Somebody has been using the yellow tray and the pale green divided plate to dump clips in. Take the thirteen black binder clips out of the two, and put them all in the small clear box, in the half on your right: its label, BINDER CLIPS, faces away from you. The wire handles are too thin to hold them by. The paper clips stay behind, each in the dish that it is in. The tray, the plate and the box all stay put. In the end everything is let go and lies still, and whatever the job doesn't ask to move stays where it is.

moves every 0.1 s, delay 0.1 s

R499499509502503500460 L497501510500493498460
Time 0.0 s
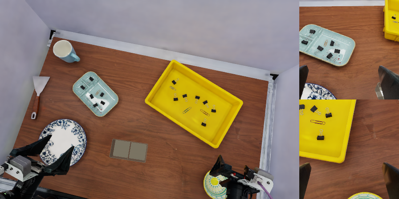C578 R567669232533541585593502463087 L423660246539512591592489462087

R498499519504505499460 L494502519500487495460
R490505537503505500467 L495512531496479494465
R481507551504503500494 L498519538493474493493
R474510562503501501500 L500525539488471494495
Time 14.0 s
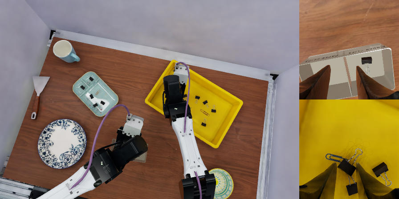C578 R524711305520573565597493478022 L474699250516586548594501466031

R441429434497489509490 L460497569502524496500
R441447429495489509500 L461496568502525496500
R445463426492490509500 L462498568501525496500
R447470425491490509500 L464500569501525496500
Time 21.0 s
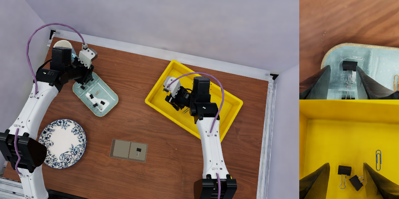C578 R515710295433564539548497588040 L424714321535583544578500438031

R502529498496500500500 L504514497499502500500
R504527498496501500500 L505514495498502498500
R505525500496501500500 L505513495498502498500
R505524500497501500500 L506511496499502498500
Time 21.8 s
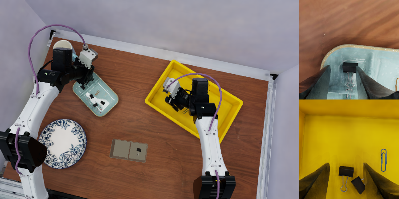C578 R516715295433565537548500588040 L424716322535582545578501437031

R502507499 L504510493497501499500
R502498502 L502510492496501500500
R502497502 L501510492496500500500
R501497501 L500510491496500501500
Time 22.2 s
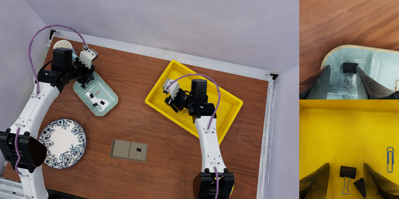C578 R516718294433566536548502588040 L425716323537581546577500437031

R501497501 L500510492496500501500
R500497501 L500510492496501501500
R500497501 L500510492496501501500
R500497501 L500510492496500501500
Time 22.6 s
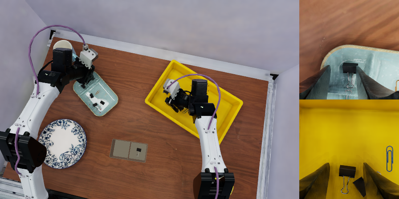C578 R516718294434566536548502587040 L425716323537581546577501437031

R500497501 L500509492496500501500
R500497501 L500509492496500501500
R500498501 L500509492496500501500
R500498501501500500460 L500504489493501501500
R500498501501500500460 L500498487491501501500
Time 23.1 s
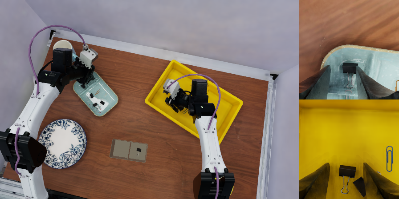C578 R516718294434566536548502587033 L425716323537581546577501437031

R500498501500500500473 L506494489493504500500
R500498501500500500481 L512490496498507498500
R500497501501500500481 L512485503503506498500
R500499500500500500481 L508485507504504500500
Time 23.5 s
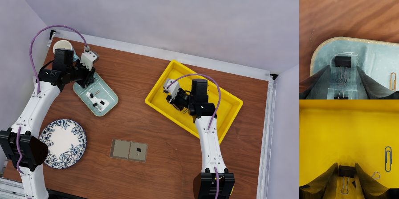C578 R516718295434565536548501587019 L425718319537584539576496435031

R500491493497500500490 L507486507504503500500
R500482488494500500490 L506486507504503500500
R499465487493500500490 L506486507504502499500
R498449488495500500490 L505486507504502499500
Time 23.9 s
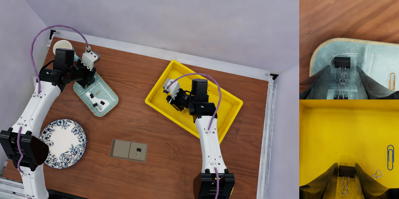C578 R516716294434566534548503587019 L426718319537584538575497434031

R493430481498501497490 L505486507504502499500
R489422470499503493490 L505486507504502499500
R483424451494503490490 L505486507504502499500
R475421441493503487490 L503488507504501499500
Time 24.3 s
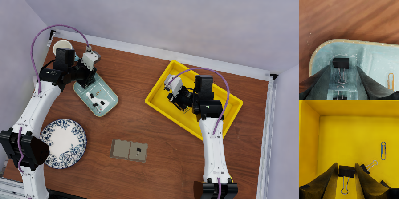C578 R516700291436568535550503587019 L427716319538584539575497434031

R468427434492501486490 L501493505
R468437432490501485490 L499497502
R468448434492502485490 L499498502
R468454435494504485490 L499498502
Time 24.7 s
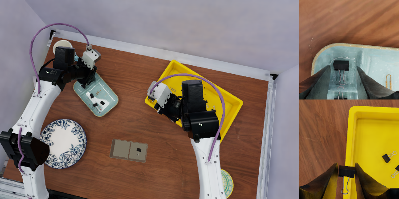C578 R505678276443576531548500588019 L427715320539583540574498433031

R465466431496505485490 L499498502
R461472432498505486490 L500498502
R462489436499504488490 L500498502
R464501446501503490490 L500498501
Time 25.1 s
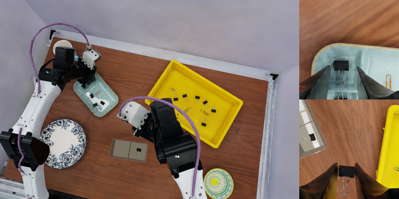C578 R491668255452584527547498588019 L427715320539583540574498433031

R472526462500503491490 L500498501
R476540477500502492490
R483552492502502493490
R488558499503501494490
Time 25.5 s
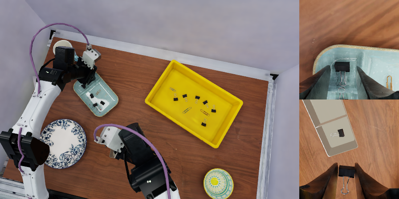C578 R481677240460589521544499590019 L427714321539583541574498433031

R494555502504501495490
R496548504505501497490
R496535505505501499490
R497529504505500499490 L500498500
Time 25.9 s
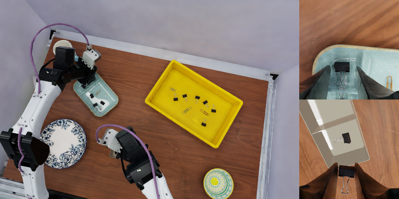C578 R480696238466593517544500590019 L427715321539583540574498433031

R498521502503500499490 L500497500
R499519499 L500497500
R500516496500500499490 L500497500
R500515493498499499490 L500497500
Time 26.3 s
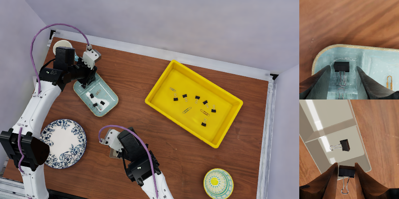C578 R480703238466592518544499590019 L427715321539583540574498433031

R500510494 L500497500
R499507496 L500497500
R499507496 L500497500
R499507495 L499497500
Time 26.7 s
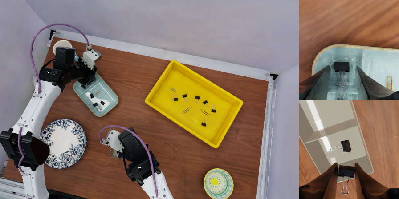C578 R480704238466592517544500590019 L427715321539583540574498433031

R499507495 L500497500
R500507496 L500497500
R500507496 L500497500
R499505497 L500498500
R498504498 L500498500
R498502498
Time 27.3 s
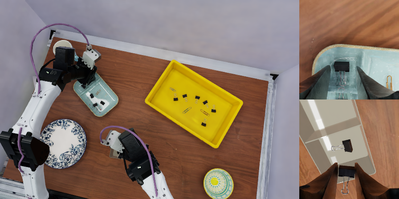C578 R480705237466593516544500590019 L427715321539583540574498433031

R500502499
hold
hold
hold
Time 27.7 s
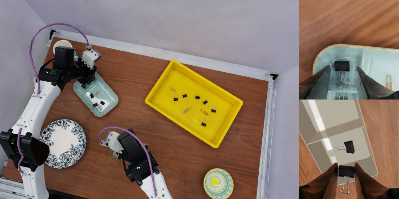C578 R480706236466593516543500590019 L427714321539583541574498433031

hold
R497507504501500502490 L499504502500500501500
R494514507503499504490 L498508504501501501500
R494520506502499503490 L498511504
R496521504 L498514504
R497516503 L500516502
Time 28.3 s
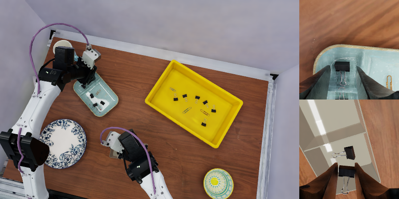C578 R479711236465592516543500590019 L427714321539583541574499433031

R499512502501500501490 L500517499499501501500
R500508501 L500514500
R501507502500500500490 L500509502
R502505501 L500508503
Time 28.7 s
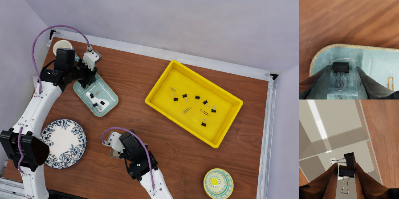C578 R480715236465592516543500590019 L427717320539583540574498433031

R501502501 L500508502
L500508503
R501499502 L500508503
R501499501 L499508502
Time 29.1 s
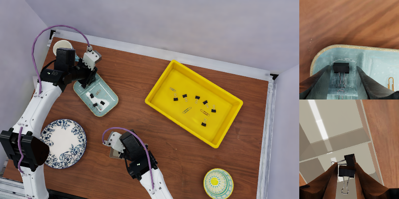C578 R480716236466593516543501590019 L427717320539583540574498433031

R501499501 L499508501
R501499501 L499508501
R501499501 L500509499
R501499501 L499509499
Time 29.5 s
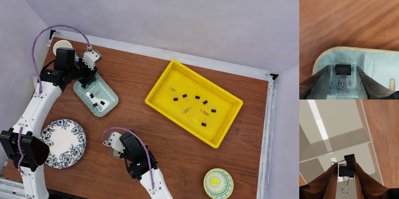C578 R480717236466593516543501590019 L427716321539582541573500432031

R501499501 L499509499
L499508498
L500506498
L499505498
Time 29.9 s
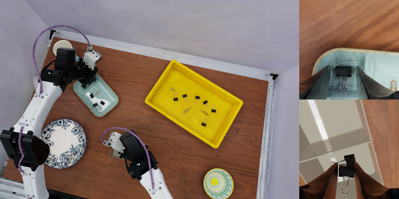C578 R480717236466593516543501590019 L428717321539582541573500432031

L499505498
L499505498
L499505497
L499504497
L499504497
L499504497
L499504497
L499504497
R500498500500500500514 L499504497498499500470
R500497500500501500512 L499503497498499500470
R500497500500501500511 L498502498498499501480
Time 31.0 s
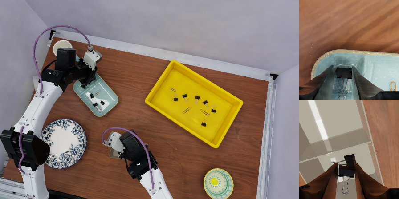C578 R480717236466593516543501591024 L428717322539582541573499432020

R500496500 L498502497498499501481
R504480497 L498501497498499501481
R507463493 L498501497
R515451497500505498515 L498491494497499501490
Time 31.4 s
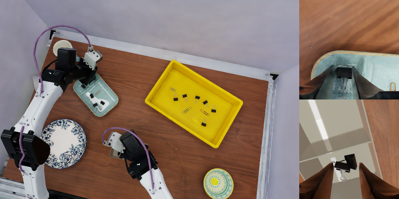C578 R480716235466593515543501590030 L428718322539582541573499432020

R520441504501508498515 L498481492497499501490
R532445528505518499511 L500451493502500499490
R545457544507526499500 L504421496508501497490
R560469558509536501500 L513411493513502497490
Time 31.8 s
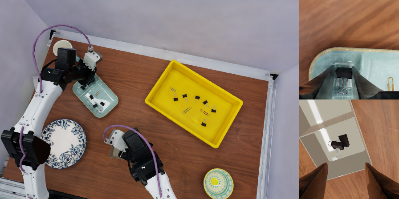C578 R485703239466592519549500587044 L427717318537586536574497432020

R567475567511542503500 L521401491518504497490
R570481570513548504500 L531406476519505498490
R570484573515551505500 L541418461516507499490
R570490572515553505500 L549438446512510500490
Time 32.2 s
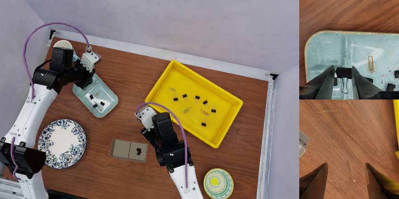C578 R507697257476589538579495561044 L430704311536586537572500430020

R571495570513554505500 L553450443511512499490
R571499568512552504500 L552460439508513500490
R572500568512551504500 L552462437507514499490
R570504568513546503500 L553461438507514499490
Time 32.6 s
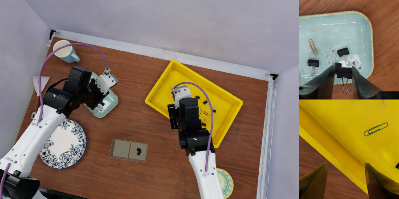C578 R528697276495584554599495517044 L445699288535589528560501420020

R567509567513542503500 L552463434505514498490
R556518559513533502500 L552469434504513499490
R546524552512526501500 L552476434503512499490
R530528536509515500500 L553481435503510498490
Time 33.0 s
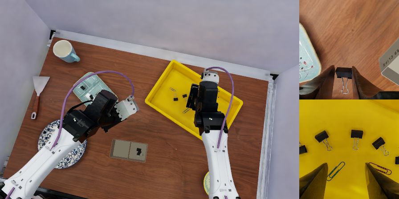C578 R548703293513579559598499480044 L461697265534592519545502410020

R519526528507508500500 L554485437503509496490
R510520519506504499500 L552491447504507494490
R506517513505503499500 L551496457505505492490
R504516508503503499500 L542506475505503490490
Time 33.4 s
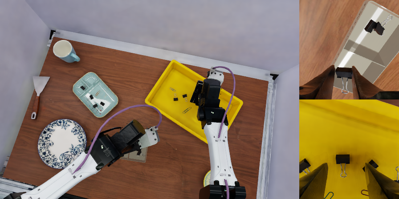C578 R553712299517578561596500473044 L476701243529595510530501405020

R503518504 L537516489506501488490
R500517503500502500500 L526521501505499489490
R497517501499501500500 L520520505504499491490
R498513502 L519509507504499490490
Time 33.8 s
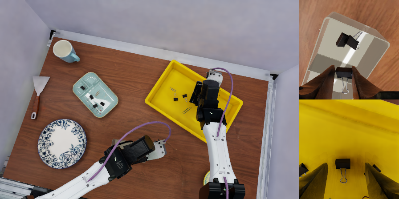C578 R553716299517577561596500473044 L481711235528596509527501404020

R499511502 L518501508504499490490
R500508503 L517496506503500489490
R501508503 L516494504501501489490
R501508503 L516492504501501490490
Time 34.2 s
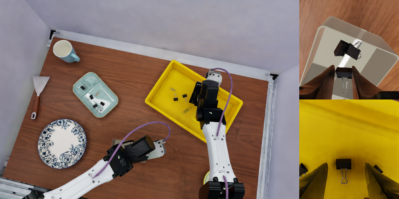C578 R553717299516578561596501473044 L480717235527596509528501404020

R501508503 L517489503501501490490
R501506502 L518487503502501489490
R501503502 L517485503502501489490
R501498502 L517485504502501489490
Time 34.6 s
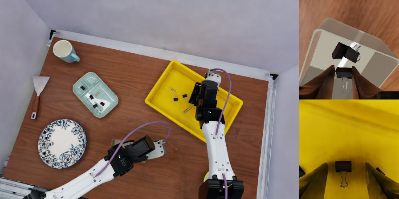C578 R553719299517578560596500473044 L480718234527596508527500404020

R500497502 L517485503502501490490
R500498501 L516484504502501490490
R499498501 L513485503502501492490
R498498501 L509486503502500494490
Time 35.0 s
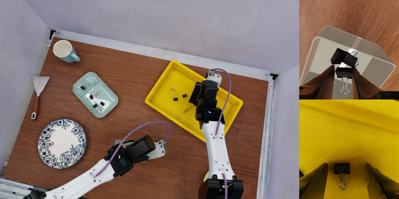C578 R554719300518578560596500471044 L483718235531595507527499404020

R498498501 L505488502502500496490
R498498501 L503491502502500497490
L501495501
hold
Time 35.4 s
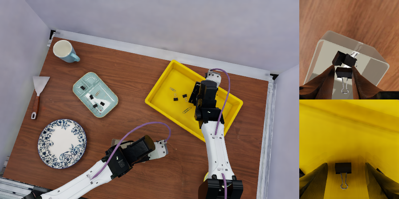C578 R553719300518578560596500471044 L485714235537593509526499404020

L497503499
L497503499
L498503499
hold
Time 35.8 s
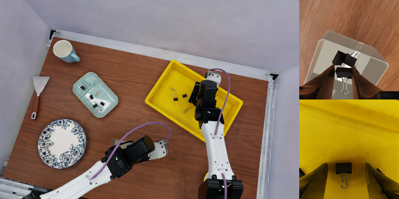C578 R553719300518578561596500471044 L485714235537593509526499404020

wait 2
R500501498
R500501498
R500501499
R500502498500500500460 L497498500500500502514
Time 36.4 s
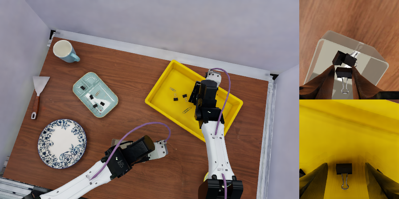C578 R553718300518577561596500471044 L485714235537593509526499404020

R500503499500500500460 L496495499499500502511
R500503499500500500467 L496493499499500502510
R500503499500500500482 L497490499
R500502499500500500482 L496481499
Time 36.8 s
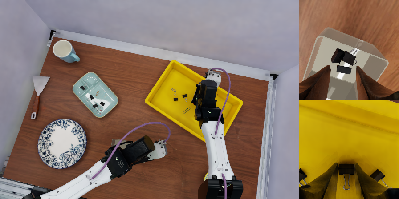C578 R553718300518577561596500471018 L484715235535593508526498404031

R500502499500500500482 L496473499500500501500
R500488494498500500490 L492451501501498500504
R500473489497500500490 L489432504502497499500
R498459487495499500490 L483431518504493498500
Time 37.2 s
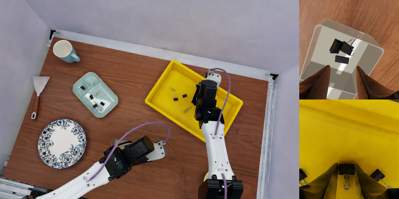C578 R553718300518578560596500471018 L482709234533594507526498404033

R497445487495499501490 L477439531505489497500
R486423485499496500490 L462461550506482497500
R475411480502494500490 L452478562506477497500
R458420464499489501490 L443492570506471498500
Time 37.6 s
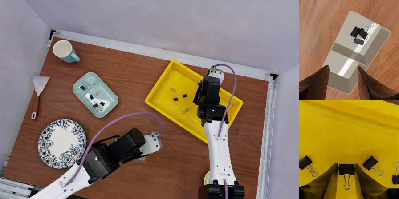C578 R552709297518581557596499472018 L477692243538591516536501407034

R446425457498485502490 L438500573506467498500
R438438450497482502490 L436503573506464497500
R435455442495480502490 L435501573507463496500
R434475433491479501490 L435498573508463495500
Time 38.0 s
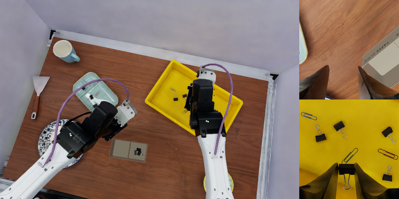C578 R536689288509581558599500484018 L457692264531590530565503424034

R433485430490478500490 L435497573508463495500
R434488430490478500490 L436502574508464495500
R434489429490479501490 L437506577508465495500
R435490433492481502490 L442516580509468495500
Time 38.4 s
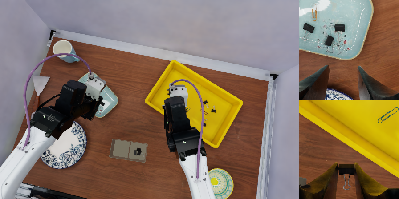C578 R514688268498587550600499506018 L436692283521587545588503453034

R435492436493484503490 L444523579510471495500
R437506443494486503490 L453532568510478496500
R440519449495488503490 L461537559510483497500
R452527458496491502490 L475535542507491498500
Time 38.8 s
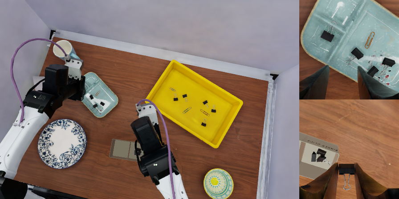C578 R492690250489590541597500526018 L420701301511584553598501478034

R462527469499494503490 L485533529505496499500
R476519483502497503490 L493530514501499500500
R487515492503500502490 L497529504498500500500
R494509497503501501490 L498522502
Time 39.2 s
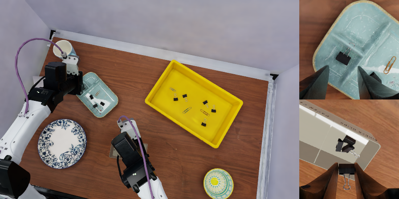C578 R481702238486593534594501534018 L415709308509583556599500483034

R498506499503502500490 L498517503
R502505498502501499490 L498513504
R506505498 L498512505
R505502498 L498512504
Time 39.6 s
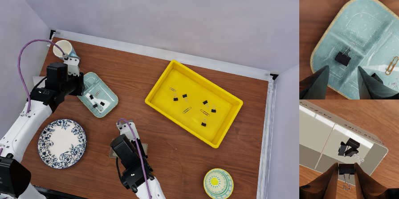C578 R480706237487593535594501534018 L415711307509583555599500483034

R504498500 L498512504
R503494501 L498511503
R502493501 L497507502
R503493501 L497502502
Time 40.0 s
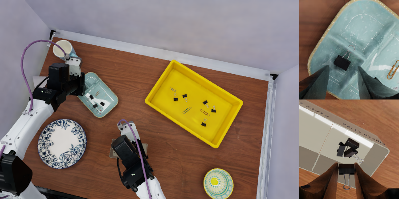C578 R481707237487593535594501534018 L416714308509584554599500483034

R503493500 L497499502
R503493500 L498498501
R503494500
R502494500
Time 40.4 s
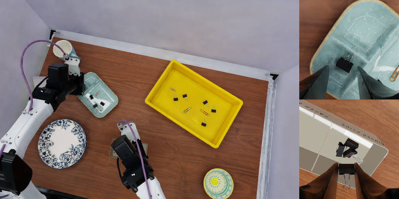C578 R481707237487593536594500534018 L415715308509583554599500484034

R502496500
R501498500
hold
R501501500
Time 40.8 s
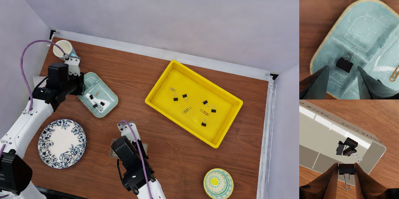C578 R481705237487592537594500533018 L415715308509583554599500484034

R501501499
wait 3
R498507502 L501502501501501500500
R495513505501499501490 L502504503
R496518505 L502507502
R497524505 L502509502
R498524503499499500490 L502511500
R497522503 L501512499
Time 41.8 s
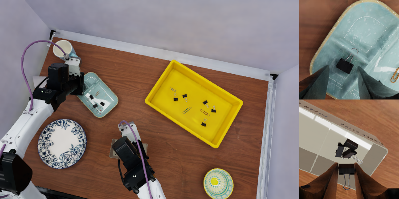C578 R481708237487592537594500533018 L415715309509583555599500483034

R497521502499499499490 L501510500
R499522500 L501507501
R499520500 L502504502
R500517501 L502504502
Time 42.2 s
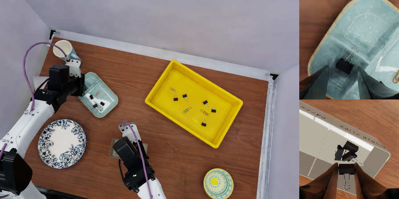C578 R481711236487592537594500533018 L415717308509583555599500483034

R498513502 L501505501
R498513502 L501505501
R498513502 L501505501
R499513502 L501504500
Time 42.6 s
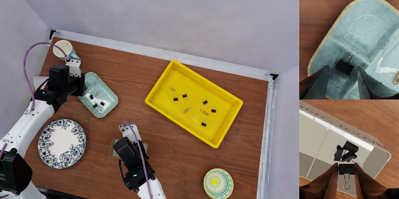C578 R481711236487592537594500533018 L415717308509583555599500483034

R499512501 L501504499
R500508500 L501503499
R499503500 L501502498
L501502498
